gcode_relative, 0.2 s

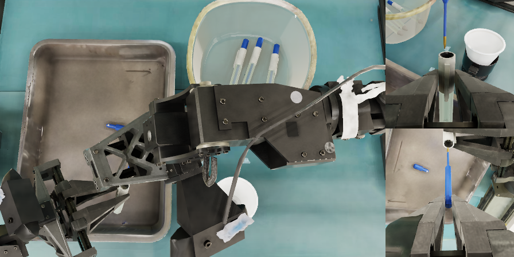R -55 67 293, 2 39 -92, -40 85 34, 5. L -86 106 176, 41 -85 -34, -88 -46 11, 14. Camera -157 -4 812, 26 0 -97, 1 -100 0

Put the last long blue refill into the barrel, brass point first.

T1 G91 G1 X-1.0 Y0.0 Z-2.8 A0.0 B0.0 C0.0 S0.0
T2 G91 G1 X0.0 Y0.0 Z0.0 A0.0 B0.0 C0.0 S0.0
